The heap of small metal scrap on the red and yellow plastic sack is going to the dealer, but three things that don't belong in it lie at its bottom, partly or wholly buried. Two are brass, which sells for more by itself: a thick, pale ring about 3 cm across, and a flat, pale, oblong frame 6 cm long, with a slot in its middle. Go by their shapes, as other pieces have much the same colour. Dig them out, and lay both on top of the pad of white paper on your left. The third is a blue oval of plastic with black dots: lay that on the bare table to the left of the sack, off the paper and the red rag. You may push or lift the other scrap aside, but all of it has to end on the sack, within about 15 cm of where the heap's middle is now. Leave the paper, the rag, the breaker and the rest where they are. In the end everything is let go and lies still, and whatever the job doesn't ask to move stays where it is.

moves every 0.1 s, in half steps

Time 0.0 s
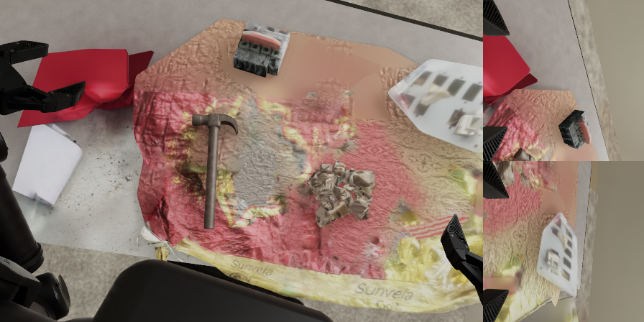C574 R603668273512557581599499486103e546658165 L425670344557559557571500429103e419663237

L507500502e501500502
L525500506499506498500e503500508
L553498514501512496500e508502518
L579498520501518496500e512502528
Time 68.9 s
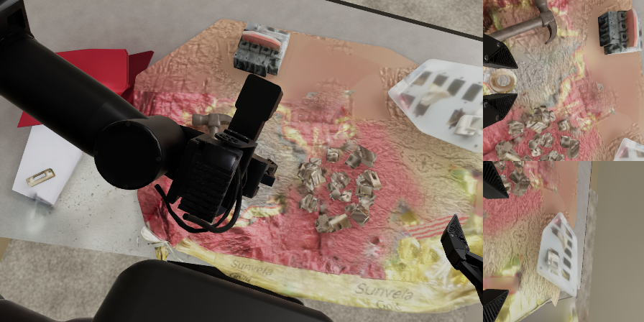C574 R603668273512557581599499486103e546658165 L509671297524592532588494453031e416597309

L371548601494436502490e395506459
L346552601494430502490e385506446
L320554593494424502490e379504431
L299554579496420501490e381502416
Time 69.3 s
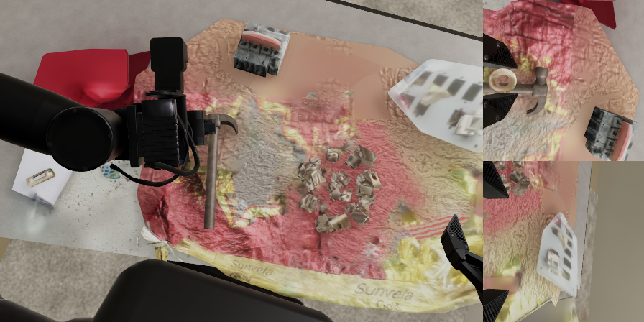C574 R603668273512557581599499486103e546658165 L481680317507593536600493499031e394598299

L283552559499420503490e385500404
L274548532499420504490e396498394
L276542506501422504490e409496387
L286536484502426506490e424496387
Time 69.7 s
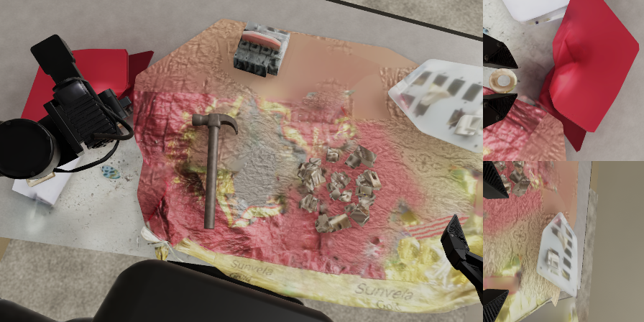C574 R603668273512557581599499486103e546658165 L433690325483593533581494558031e372598277

L304530463500434506490e440494392
L329524450500444506490e453492400
L364514453504452505490e466496412
L402504468505464503490e478496436
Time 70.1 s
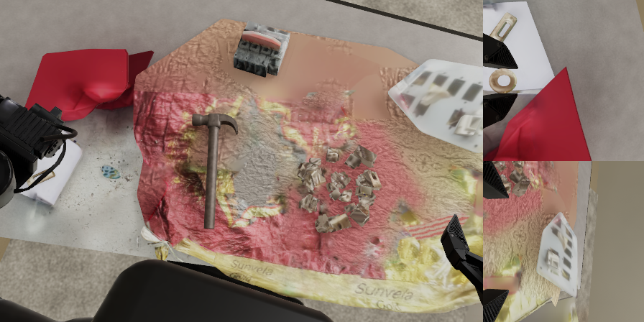C574 R603668273512557581599499486103e546658165 L401694316469592525555495583031e364597260

L443504475503480501490e489496461
L475502487501492502490e494498483
L495500497
hold
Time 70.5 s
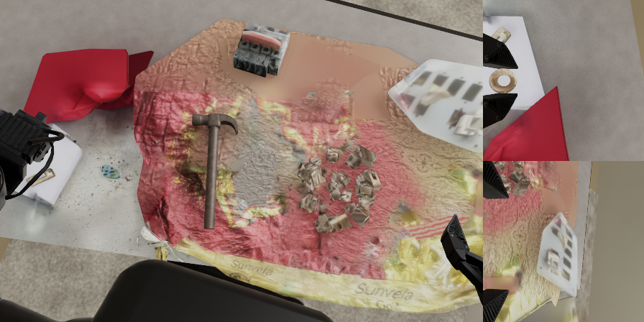C574 R603668273512557581599499486103e546658165 L396694314467591524550495587031e362596256

hold
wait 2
L500512500
L501524497
L501528496
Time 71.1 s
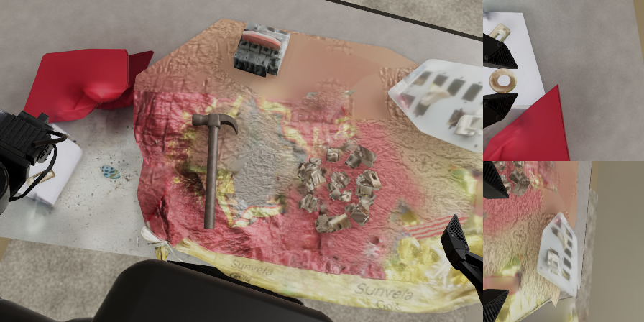C574 R603668273512557581599499486103e546658165 L397697314467591525550495587031e363597258

L501530496
L499532498
L499526496
L499518496
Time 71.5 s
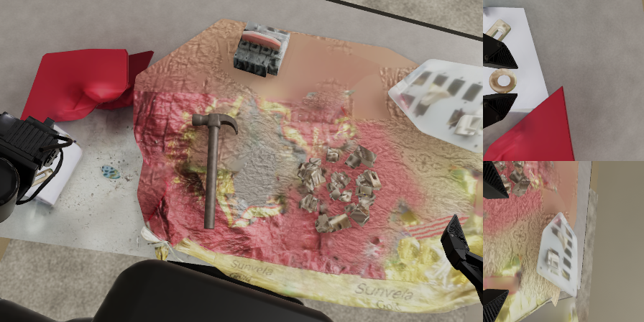C574 R603668273512557581599499486103e546658165 L397702314467591524550495587031e365598262

L499516498
L497512499500500500515
L497508499500500500515
L497480497498500501513
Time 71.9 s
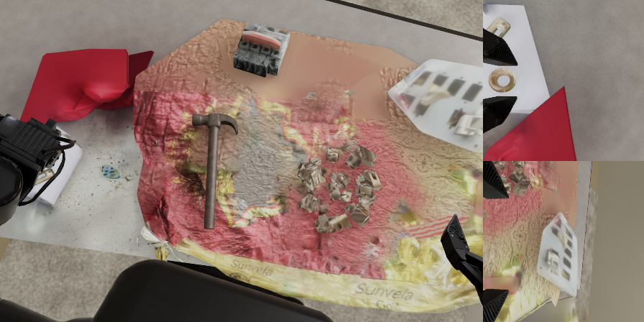C574 R603668273512557581599499486103e546658165 L397703314467591524550496586041e365598262

L497454499498500501506
L506424500
L513410496
L523404492
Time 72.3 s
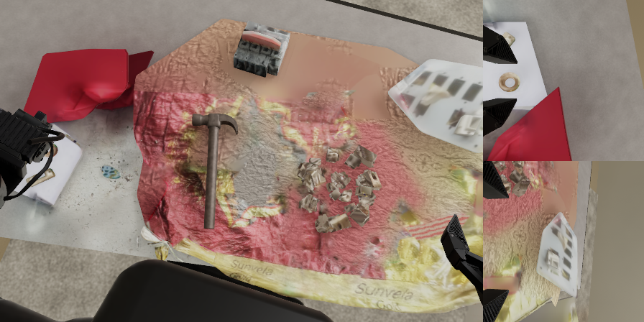C574 R603668273512557581599499486103e546658165 L398691312466591523550497586044e362596254

L525404492
L518442498
L508478504e500490500
Le500492506
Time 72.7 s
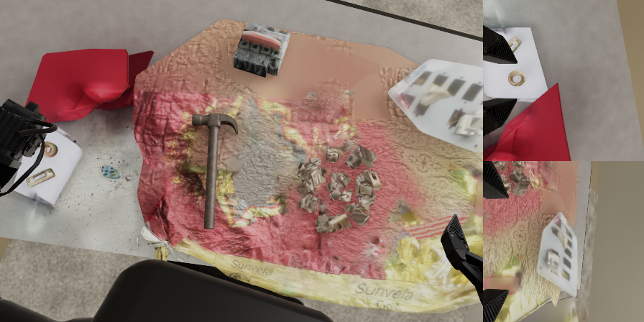C574 R603668273512557581599499486103e546658165 L401679311467591524550495587044e361594250

hold
hold
hold
hold
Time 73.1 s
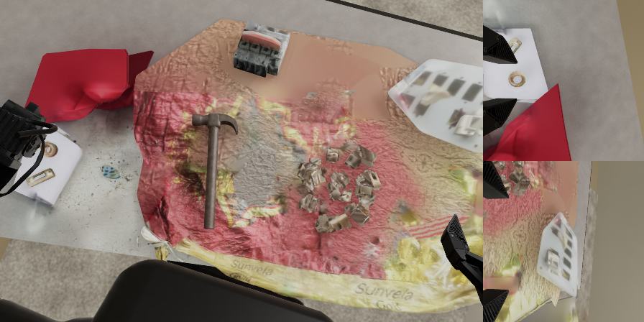C574 R603668273512557581599499486103e546658165 L401679311467591524550496587044e361594250

hold
hold
hold
hold
